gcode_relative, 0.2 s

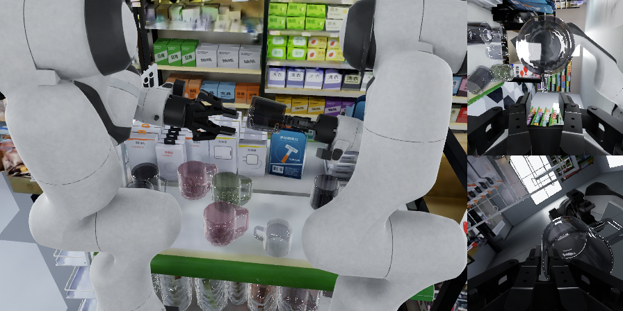R 457 -49 307, 4 99 15, -85 -4 52, 7. L 358 62 345, 0 -99 -17, 1 -17 99, 37. Camera -472 -45 838, 81 10 -58, 12 -99 0

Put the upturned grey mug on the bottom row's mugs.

T1 G91 G1 X0.0 Y0.0 Z0.0 A0.0 B0.0 C0.0 S0.3
T2 G91 G1 X0.1 Y-1.8 Z-0.2
